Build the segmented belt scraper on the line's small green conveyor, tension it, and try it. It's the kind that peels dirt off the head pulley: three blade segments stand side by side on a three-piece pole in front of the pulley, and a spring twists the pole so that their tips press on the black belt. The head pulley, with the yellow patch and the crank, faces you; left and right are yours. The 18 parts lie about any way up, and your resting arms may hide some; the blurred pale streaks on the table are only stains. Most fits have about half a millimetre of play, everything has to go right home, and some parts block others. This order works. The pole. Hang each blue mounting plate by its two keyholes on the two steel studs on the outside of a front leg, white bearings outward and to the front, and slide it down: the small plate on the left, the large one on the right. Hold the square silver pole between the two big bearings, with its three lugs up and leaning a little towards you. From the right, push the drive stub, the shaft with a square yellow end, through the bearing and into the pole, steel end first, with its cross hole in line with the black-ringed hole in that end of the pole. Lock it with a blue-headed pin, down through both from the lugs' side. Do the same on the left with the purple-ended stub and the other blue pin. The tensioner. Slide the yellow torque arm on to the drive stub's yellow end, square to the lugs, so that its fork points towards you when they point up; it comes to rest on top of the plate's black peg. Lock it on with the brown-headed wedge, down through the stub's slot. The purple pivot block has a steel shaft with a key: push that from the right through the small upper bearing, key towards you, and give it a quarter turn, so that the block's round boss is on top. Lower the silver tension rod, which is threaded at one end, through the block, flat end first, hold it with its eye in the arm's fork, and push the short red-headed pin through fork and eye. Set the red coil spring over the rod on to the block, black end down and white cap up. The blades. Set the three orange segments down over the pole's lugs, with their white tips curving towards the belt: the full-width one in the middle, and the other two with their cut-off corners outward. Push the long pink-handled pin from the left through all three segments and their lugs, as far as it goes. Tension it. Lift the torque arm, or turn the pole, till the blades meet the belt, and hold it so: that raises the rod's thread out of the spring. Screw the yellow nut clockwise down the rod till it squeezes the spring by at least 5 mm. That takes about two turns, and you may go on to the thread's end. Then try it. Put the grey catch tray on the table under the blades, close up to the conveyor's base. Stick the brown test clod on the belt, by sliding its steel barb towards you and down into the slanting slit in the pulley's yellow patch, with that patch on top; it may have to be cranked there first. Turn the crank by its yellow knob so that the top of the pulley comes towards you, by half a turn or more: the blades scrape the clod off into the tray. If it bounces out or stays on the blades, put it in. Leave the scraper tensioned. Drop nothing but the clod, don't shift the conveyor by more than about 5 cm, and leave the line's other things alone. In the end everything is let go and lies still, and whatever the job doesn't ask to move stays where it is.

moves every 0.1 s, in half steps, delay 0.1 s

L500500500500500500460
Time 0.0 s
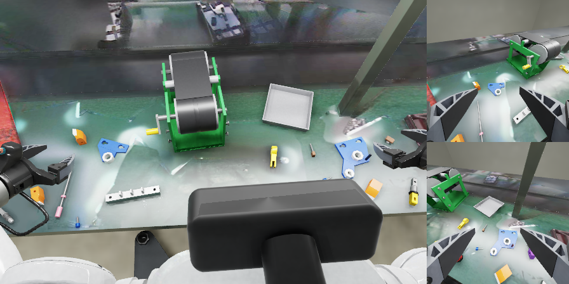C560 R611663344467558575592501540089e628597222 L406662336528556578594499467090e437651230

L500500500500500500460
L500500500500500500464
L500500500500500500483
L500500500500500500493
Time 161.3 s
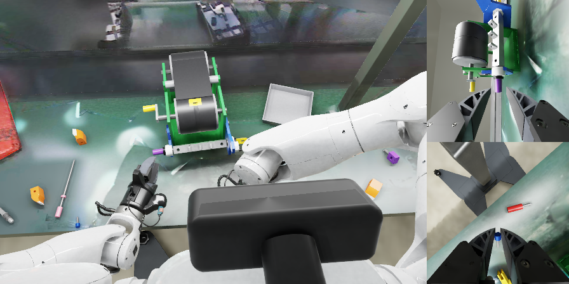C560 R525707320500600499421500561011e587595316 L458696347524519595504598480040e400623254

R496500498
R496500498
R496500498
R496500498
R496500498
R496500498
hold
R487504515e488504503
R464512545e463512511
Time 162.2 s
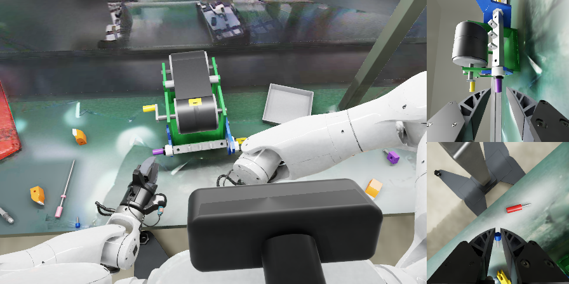C560 R524708321500600499421501561011e586595317 L458696347524519595504598480040e400623254

R456512555e455514511
R471506532e473508506
R491502507
hold
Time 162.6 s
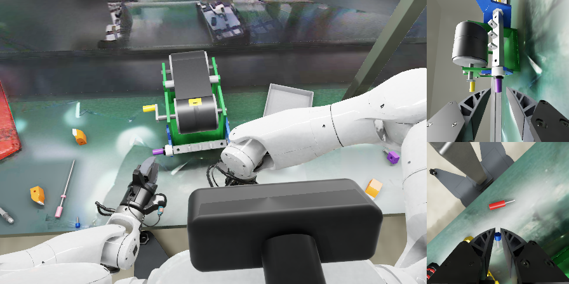C560 R518709328500600499421500561011e580597318 L458696347524519595504598480040e400623254

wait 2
R500514500
R500524500
R502528500
R502524500
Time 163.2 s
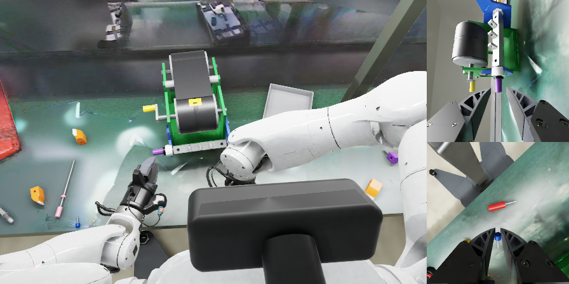C560 R518712328500600499421500561011e579599318 L458696347524519595504598480040e400623254

R502520500
R502514500
R502514500
R502514502
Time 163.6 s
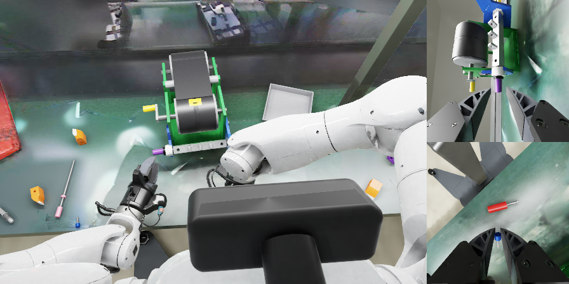C560 R518715328500600499421501561011e578601318 L458696347524519595504598480040e400623254

R502514500
R502514502
R502510500
R502504500
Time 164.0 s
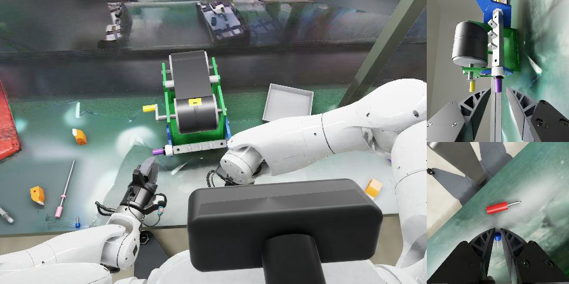C560 R518718328500600499421501561011e578602318 L458696347524519595504598480040e400623254

hold
hold
R502502502502498500526
R502502502502498500526
R500500500500500500519
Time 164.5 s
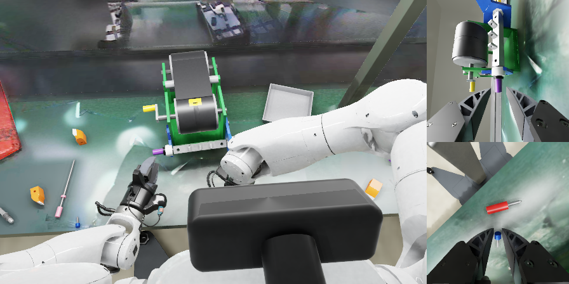C560 R518718328500600499421500561024e578603318 L458696347524519595504598480040e400623254

hold
hold
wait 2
R500486500
R500472500
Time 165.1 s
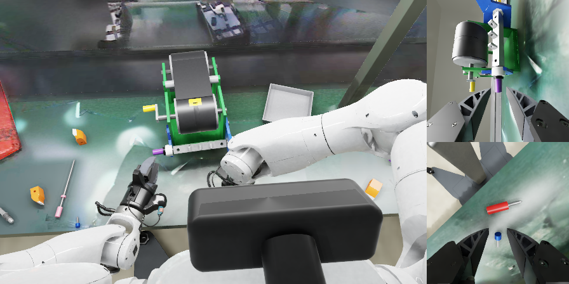C560 R518718328500600499421500561035e578602318 L458696347524519595504598480040e400623254

R502446504
R502428504
R500450506
R500482504
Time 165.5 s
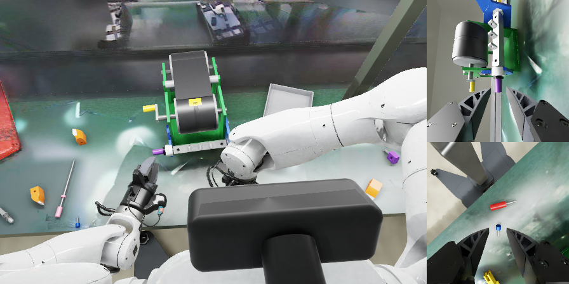C560 R518708328500600499421500561035e580597318 L458696347524519595504598480040e400623254

hold
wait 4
R495502492496502504500e506506496
R481506466487510517500e525522490
R461508437473520532500e552542476
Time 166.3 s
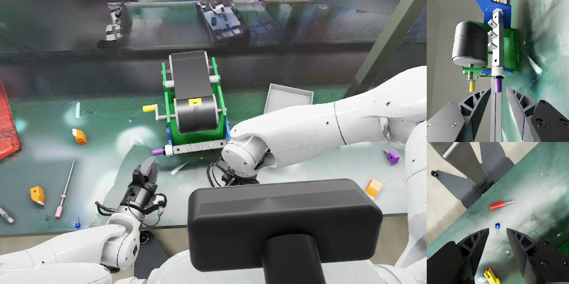C560 R517707326497600497422499562035e583597317 L458696347524519595504598480040e400623254

R448500422462532547500e573558459
R439480429458544557500e591564439
R449460456459556563500e602562420
R469444492463568565500e608550400
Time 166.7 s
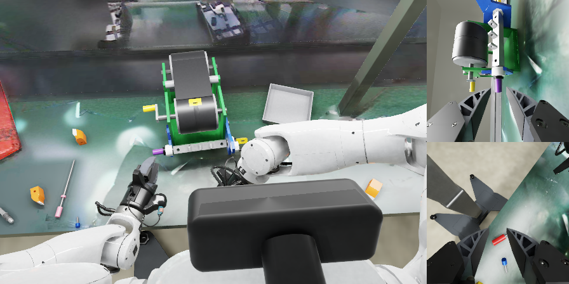C560 R506704312459588477441494581035e598607307 L458696347524519595504598480040e400623254

R506434533469576560500e609532386
R545432568478580550500e599510379
R583434591487580543500e589488380
R613442595493576534500e575468389
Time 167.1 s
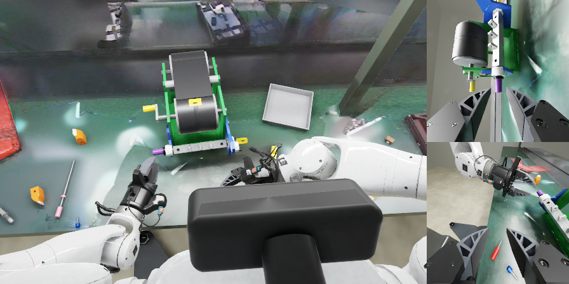C560 R508690320419558496494498600035e618612286 L458696347524519595504598480040e400623254

R628450590498568522500e559456404
R621456573503556512500e544452423
R598464554503540508500e528458446
R562480529502522504500e516474469
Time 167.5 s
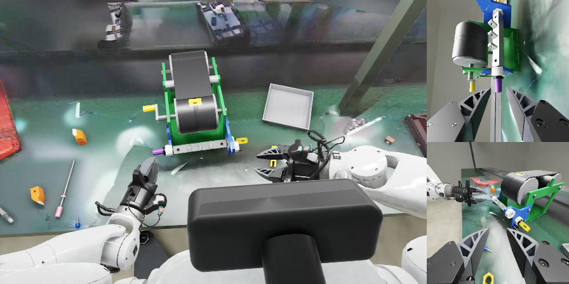C560 R531679337417545533538501593035e629605269 L458696347524519595504598480040e400623254

R527494512502510500500e505490486
R504498502
hold
hold
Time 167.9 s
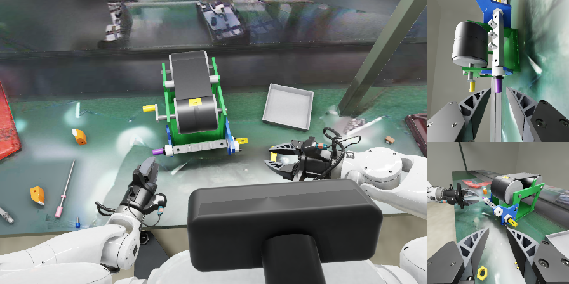C560 R537678340419544539544501590035e631602265 L458696347524519595504598480040e400623254

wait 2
L504502498498500498500e500500502
L520506496493500489500e504504506
L545512491488502477500e507508513
L567518487483502465500e512514521
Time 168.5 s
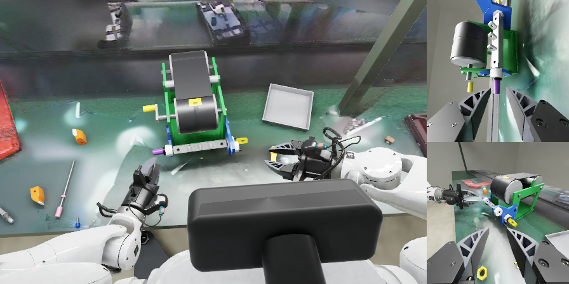C560 R537678340419544540544501590035e631602265 L460698346525521594509597476040e400623254

L584520482477502458500e518516529
L600518478474502452500e521516536
L608516472470502448500e523516542
L613514466468502445500e527514546
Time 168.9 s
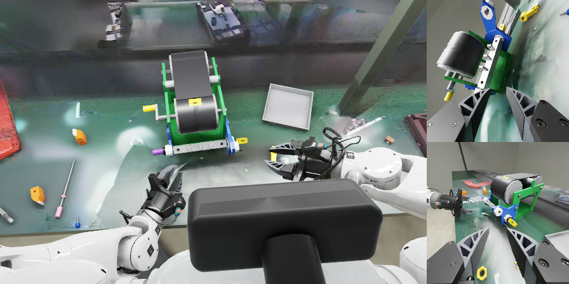C560 R537678340419544540544500590035e631602265 L477703341534529590538583459040e403626260

L611510464466502447500e528512550
L605508460464500449500e530508554
L596506457463498453500e530504554
L584506454465496457500e532502555
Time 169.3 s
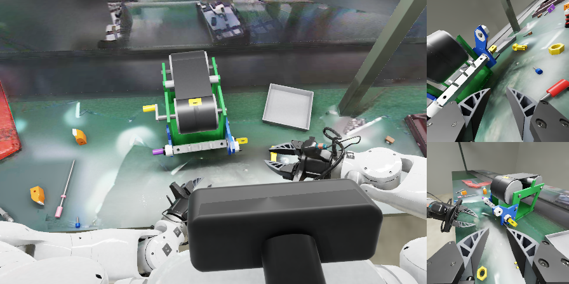C560 R537678340419544540544500590035e631602265 L497706333545537581565549442040e409628270

L568508455465496463500e530498552
L553512458466496471500e528492550
L539512465470494478500e527492546
L526510470475492482500e525492540
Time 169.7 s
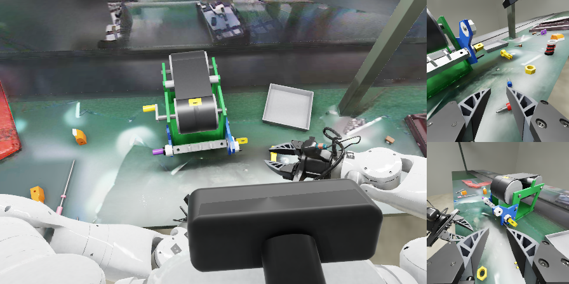C560 R537678340419544540544500590035e631602265 L509709323551545573576515437040e414628279

L516510475481494489500e520492532
L509508481486496493500e514492523
L505504490492498495500e509494515
L504500496e503496508
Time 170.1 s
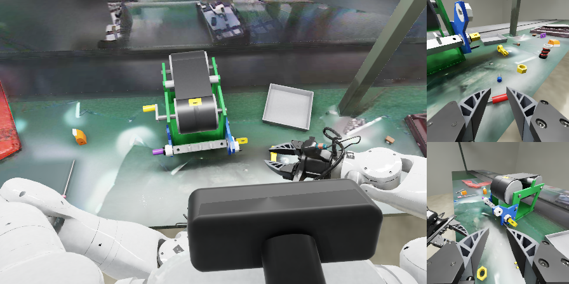C560 R537678340419544540544500590035e631602265 L512712319552550569580501440040e418627285

hold
hold
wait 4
L505506508
L511510515
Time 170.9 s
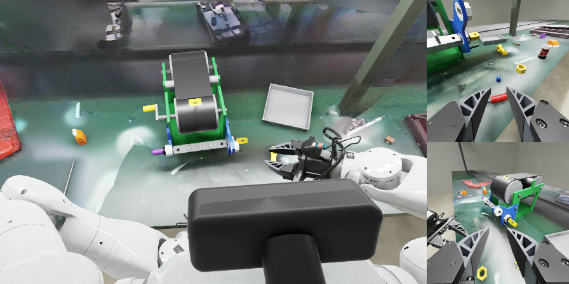C560 R537678340419544540544500590035e631602265 L512712318552551569580500440040e419626286

L513510519
L513508515500498500500
L511508513
L509508511
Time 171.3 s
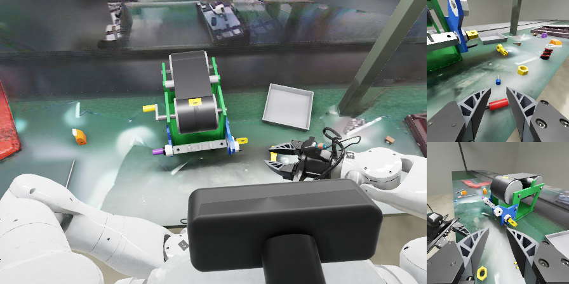C560 R537678340419544540544500590035e631602265 L515713321552551569580500440040e421627287

L507508511
L507508511
L507508511
L505508508
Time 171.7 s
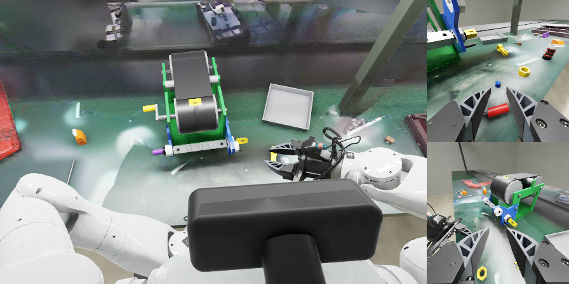C560 R537678340419544540544500590035e631602265 L516715323552551569580500440040e423628288

L505506508
L505506508
L505506508
L502506506
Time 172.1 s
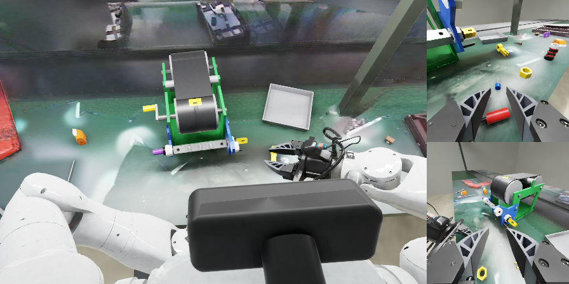C560 R537678340419544540544500590035e631602265 L518716325552551569580500440040e424629288

L502506506
L504506506
L506506506
L506506506
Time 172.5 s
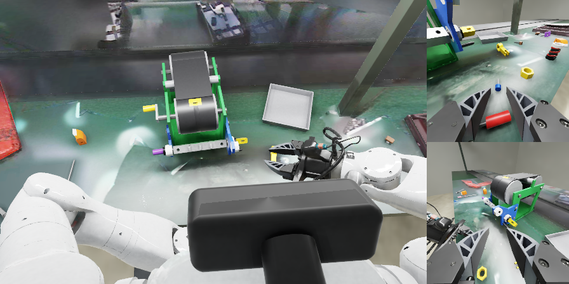C560 R537678340419544540544500590035e631602265 L518717326552551569580500440040e425630288

L503506508
L503506508
L504504506
L502502504
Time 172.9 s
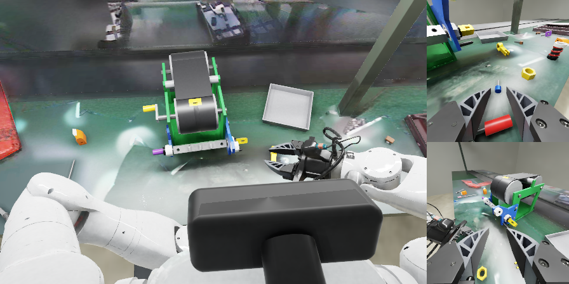C560 R537678340419544540544500590035e631602265 L519718327552551569580500440040e426630289

hold
hold
hold
L498502502500498500460
L500502500500498500460
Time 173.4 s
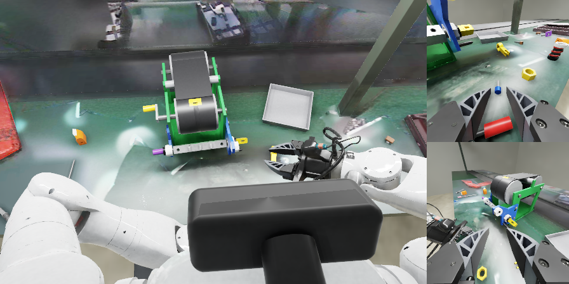C560 R537678340419544540544500590035e631602265 L519718328552551569580500440033e427630289

L500500500500498500474
L500500502500500500489
L498500502500500500489
L498500502500500500489
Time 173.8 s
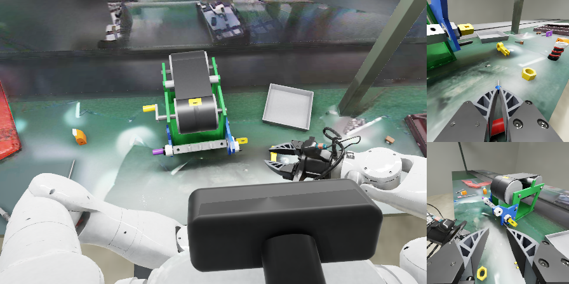C560 R537678340419544540544500590035e631602265 L520718327551551569580499441011e427630289

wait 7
L500488500
L500476500
L502468500
L502468500
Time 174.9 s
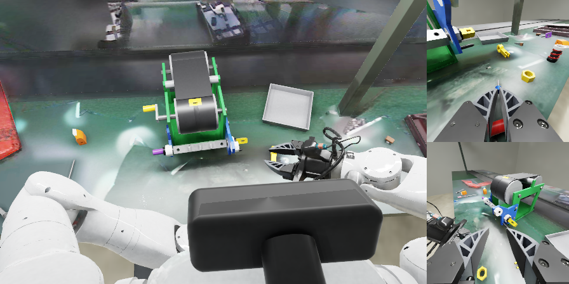C560 R537678340419544540544500590035e631602265 L519715328551551569580499441011e426629289

L502468500
L500468500
L500472502
L500484502
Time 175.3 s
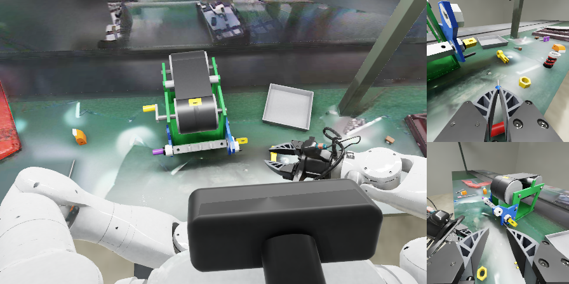C560 R537678340419544540544500590035e631602265 L519709327551551569580499441011e423626290

L500494500
hold
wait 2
L502498496496496498490e498504496
L503494492487488487490e489510481
